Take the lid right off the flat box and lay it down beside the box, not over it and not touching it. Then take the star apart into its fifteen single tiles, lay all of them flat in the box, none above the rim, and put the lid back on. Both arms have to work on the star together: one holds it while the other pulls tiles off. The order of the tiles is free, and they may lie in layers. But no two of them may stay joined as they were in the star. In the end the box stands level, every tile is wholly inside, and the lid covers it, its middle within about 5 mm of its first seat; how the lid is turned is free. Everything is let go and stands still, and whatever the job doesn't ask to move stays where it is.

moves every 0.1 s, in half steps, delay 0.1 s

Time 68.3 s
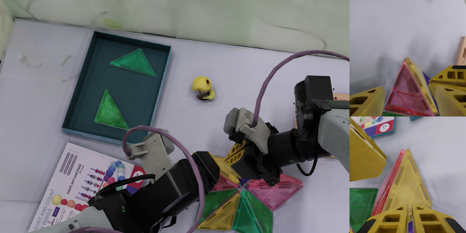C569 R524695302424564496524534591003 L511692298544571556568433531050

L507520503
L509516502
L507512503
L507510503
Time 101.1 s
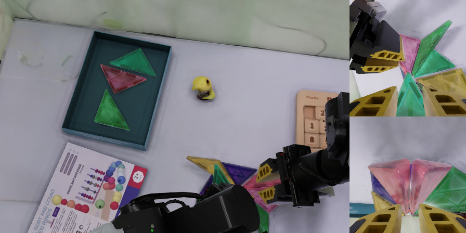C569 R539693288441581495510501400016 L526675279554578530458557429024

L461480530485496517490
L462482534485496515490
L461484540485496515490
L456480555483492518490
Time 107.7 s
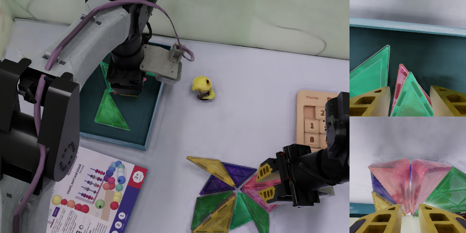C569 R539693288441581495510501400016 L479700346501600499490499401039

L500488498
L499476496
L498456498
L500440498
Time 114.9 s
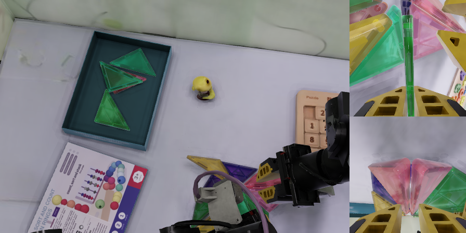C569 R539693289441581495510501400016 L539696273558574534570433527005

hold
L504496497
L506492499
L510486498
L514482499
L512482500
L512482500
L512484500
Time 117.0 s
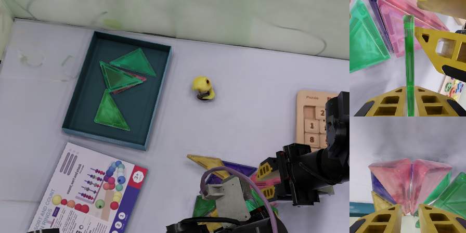C569 R539693289441581496510502400016 L542693274559573534568432527005

L489508498
L493506497
L496504499
L496504499
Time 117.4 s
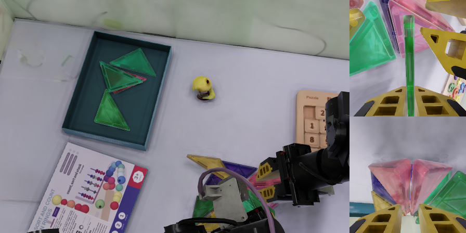C569 R539693289441581496510502400016 L541693274558574534569433528005

L496502499
L496502499
hold
hold
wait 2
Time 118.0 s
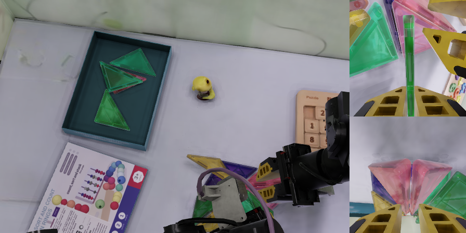C569 R539693289441581496510502400016 L540694273558574534569433528005

hold
L505490493
L509480484
L510480480
L510480480
L509484486
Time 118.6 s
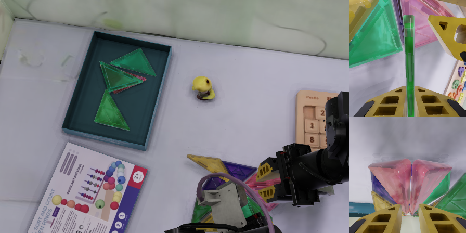C569 R539693289441581496510502400016 L540693270557575533570435528005

L508486488
L506488489
L504490489
L503492495
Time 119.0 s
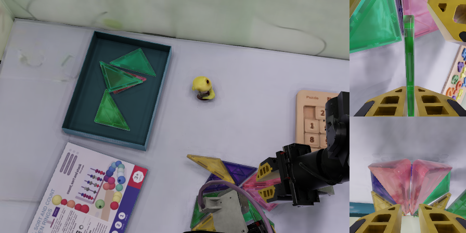C569 R539693289441581496510502400016 L540692267558575533570434528005

L502494500
L501496504
L500496502
L500496502
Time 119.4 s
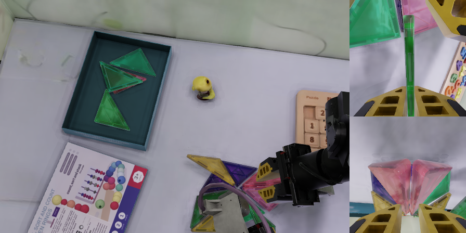C569 R539693289441581496510502400016 L540692267558575533569434528005

hold
hold
hold
hold
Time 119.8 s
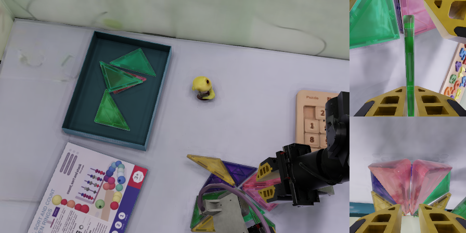C569 R539693289441581496510502400016 L540692267558574534569433528005

R500486500 L490490502
R501470504 L480482504
R500454500 L460466514
R500438498 L443460523
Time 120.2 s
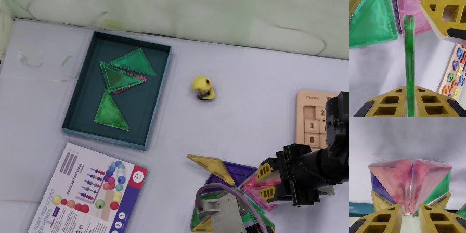C569 R540692288442582494510500400016 L538688267559573535568432528005

R501434496514488499490 L442468528501498504496
R505430493530478498490 L448480528499498506496
R514442479550462494500 L446488537497494507496
R522456467563450490500 L439486551495490507496
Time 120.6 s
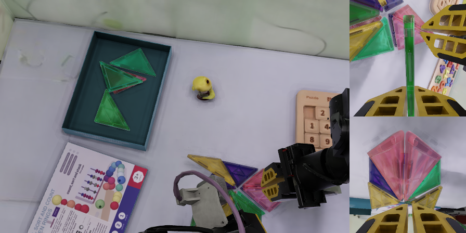C569 R541687287444583495516505401004 L532681272559571538565430530005

R517484454569442487500 L427478577497484505496
R510502455573436486500 L424472592497484505496
R487512474577434485500 L422478603495482505496
R473514495583434486500 L423484605495484505496
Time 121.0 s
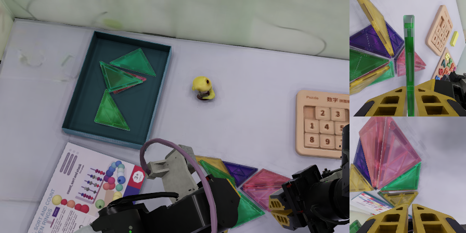C569 R543687277450586505542529414004 L520675286554571546560430539005

R460512516585434485500 L433482607494486501496
R453510530587434487500 L442476611498488498496
R461506540579444489500 L447474616499488494496
R472504544572454492500 L450484620499488496496
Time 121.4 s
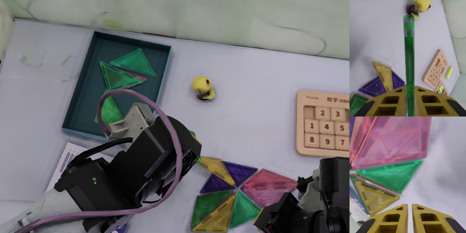C569 R537695272452586517571549450004 L504671308544572554551431550005

R485488548554470496500 L448500620497488496496
R488478545541482500500 L450506622497488496496
R490470543531490502500 L451510626499486494496
R490470533523492504500 L454512631502486491496
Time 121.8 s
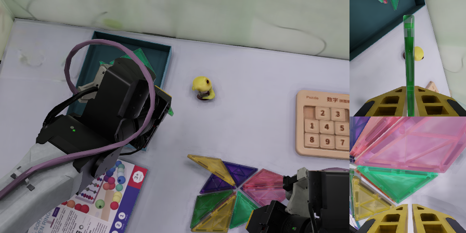C569 R536697275452585524577553465004 L493673325536574557545433559005

R491472526519494504500 L455522627504486491496
R490474524517496505500 L457532623506486491496
R492474522515496505500 L467540604507488493496
R491478516511496504500 L477544590509490492496
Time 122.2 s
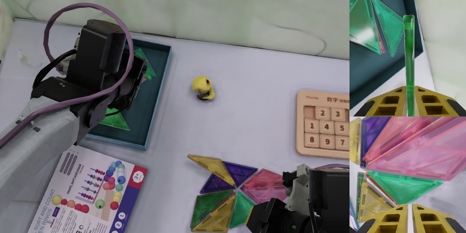C569 R536696277452583528578555469004 L483679343529575560536434566005

R494484511507498503500 L490538565509494492496
R496488509 L497534549509494492496
R498490509 L503528538509498492496
R499494504 L506534531507498493496
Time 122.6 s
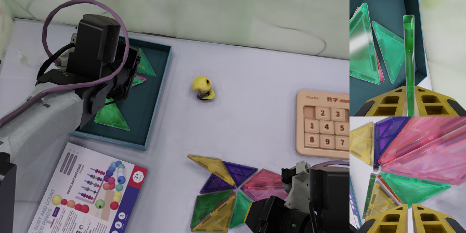C569 R535694278451581531577557473004 L480687350526574562532433567005

L508544529505500493496
L507552527
L507544523
L506534521
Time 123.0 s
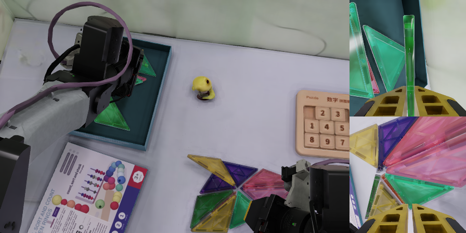C569 R535694278451581531577557473004 L481691353527573563531431566005

L503520518
L503514516
L502512512
L502514512
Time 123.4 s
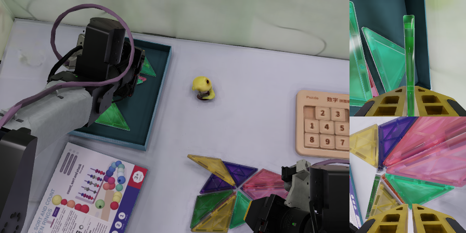C569 R535694278451581531577557473004 L482693354527572564530431566005

L502514510
L502514510
L500512508
L499504506
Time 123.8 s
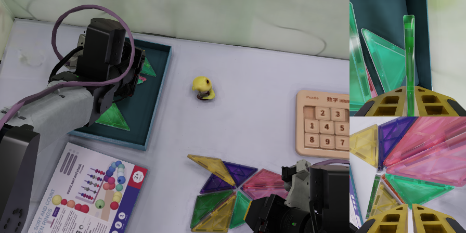C569 R535694278451581531577557472004 L482694355527572564530431566005

L501498506
L503498504
hold
hold
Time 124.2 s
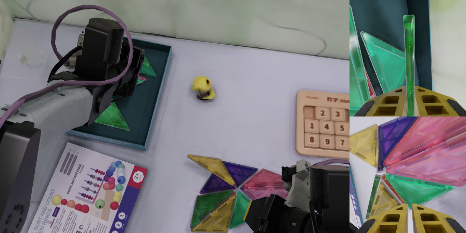C569 R535694278451581531577557472004 L481695355528572564529430566005

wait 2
L504492497
L505488495
L505492493
L503494495
L501494496
L501494494
L503494493
L503494493
L501496494
L499496496
L499496496
L499496496
L501494496
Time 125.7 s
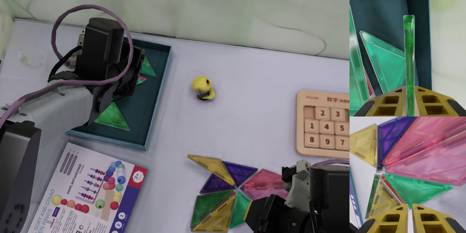C569 R535694278451581531577557472004 L481695355528572563529431566005

L500494498
hold
hold
L500504498
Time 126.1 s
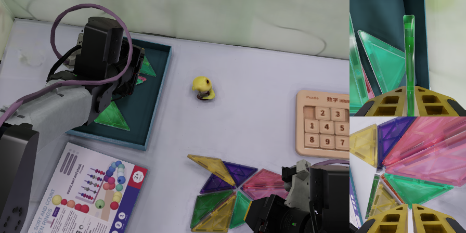C569 R535694278451581531577557472004 L481694355528571564529430565005

L500504498
L500504498
L500504498
L500504498
L500504498
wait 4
L502500500500500500514
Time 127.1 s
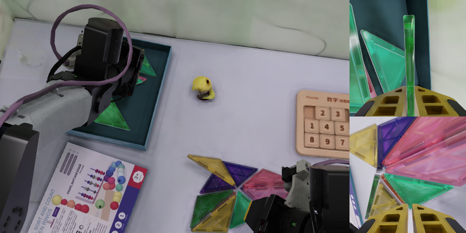C569 R535694278451581531577557472004 L481694355528572564529430566005

L502500500500500502512
L500500500500500502509
hold
hold
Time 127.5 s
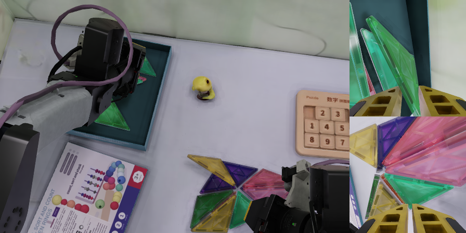C569 R535694278451581531577557472004 L482694355528572564529430566016

hold
R500510500498498502500 L497496494
R500520500 L494490489
R498526500 L490482482
R496530501 L488476478
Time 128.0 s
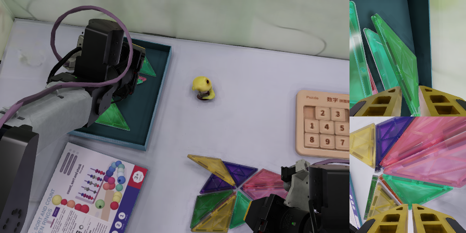C569 R535695279451582530577557472004 L481693353528572564529431566016

R497530496 L485464474
R499530496 L484458472
R499522496 L489464463496512501534
R497516494 L496476456492522502534
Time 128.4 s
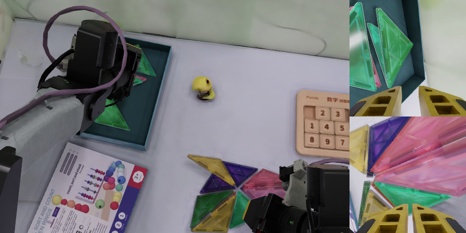C569 R535697279451582530577557473004 L480687350528571565529429564024

R497514493 L513494432488542502517
R498514490 L524506412484558501500
R498514490 L532510394482570500500
R498514488 L539510388484576499500
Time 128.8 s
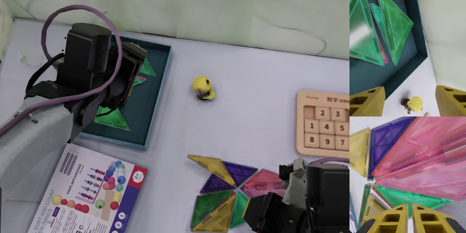C569 R535697280451581531578557473004 L482683342539573557541431560050

R498512490 L543508384483580497500
R499506494 L544510379483582497500
L547510375483584497500
L547508375483584495500
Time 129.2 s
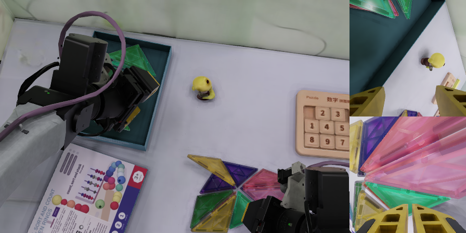C569 R534699279450581530577558473004 L487684327555576534561436546050

L550502372482584493500
L551496376484584493500
L550494380484582493500
L548500383482582493500
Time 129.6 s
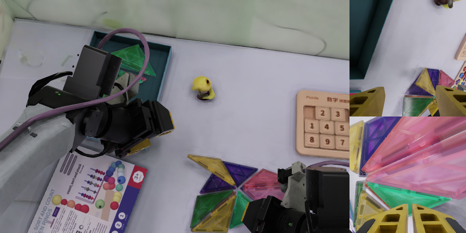C569 R534699279449581530577558473004 L494685310562578506575438523050

L544508381478580494500
L540510380476580494500
L537510385478576494500
L536510393478572494500
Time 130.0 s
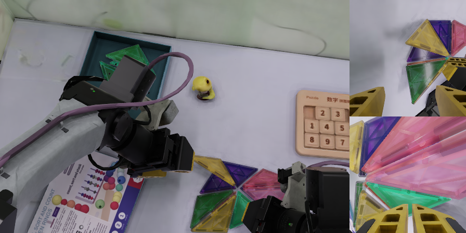C569 R534699279450581530577558473004 L502687294558578476579439495050

L528514413480558494500
L522516433480546494500
L512508459483526495500
L506500476485514495500
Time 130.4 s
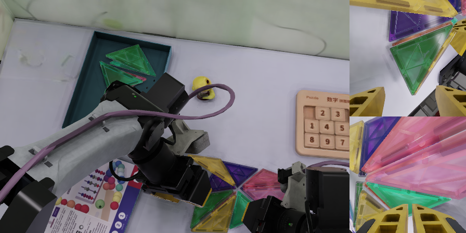C569 R534699279450581530577558473004 L507691282548576455574438473050

L503492485487506496500
L504492487487504496500
L504492489487502496500
L504494489487500496500
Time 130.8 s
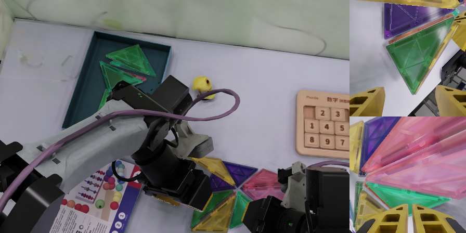C569 R534699279450581530577558473004 L507690282547575454572437471050

L502496491489500498500
L500498492492500500500
L501498496
hold
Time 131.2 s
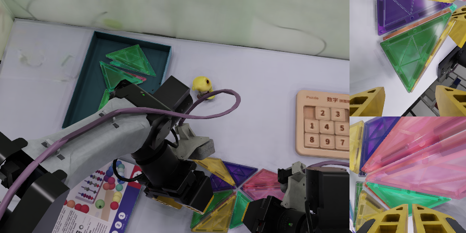C569 R534699279450581530577558473004 L508690280548573450572435474050

hold
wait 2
L501512496
L502520489500502498500
L503526485
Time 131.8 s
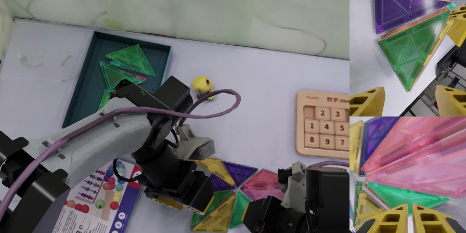C569 R534699279450581530577558473004 L508690280548572450571435474050

L502528481500502498500
L505524483
L509520486
L512520488
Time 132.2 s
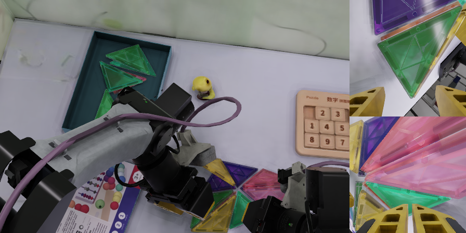C569 R534699279450581530577558473004 L508693278548572449570434473050

L508518490
L507514493
L506510497
L505508495
